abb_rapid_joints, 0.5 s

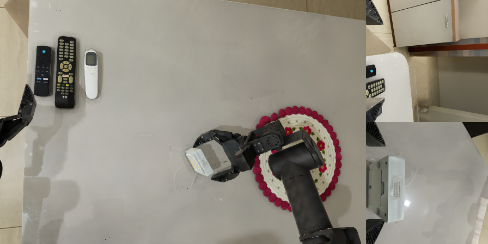R joints -45 -51 64 -52 -23 -42 89, 367 -268 43, -35 62 -70, 87 50 0, 108. L joints -2 9 0 -118 8 43 -6, 588 223 176, 95 -14 -29, -15 -99 0, 108. Camera 445 3 853, 6 -27 -96, -2 -96 27
T_ROB_R: MoveAbsJ [-45.0,-51.0,64.3,-51.8,-23.0,-42.3,88.8], vmax, fine, tool0;
T_ROB_R: g_MoveTo 108.0;
T_ROB_L: MoveAbsJ [-2.1,8.9,-0.1,-118.5,7.6,42.9,-5.8], vmax, fine, tool0;
T_ROB_L: g_MoveTo 108.0;

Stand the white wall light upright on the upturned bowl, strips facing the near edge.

T_ROB_R: MoveAbsJ [-46.3,-65.8,66.7,-88.4,-4.3,-15.4,73.0], vmax, fine, tool0;
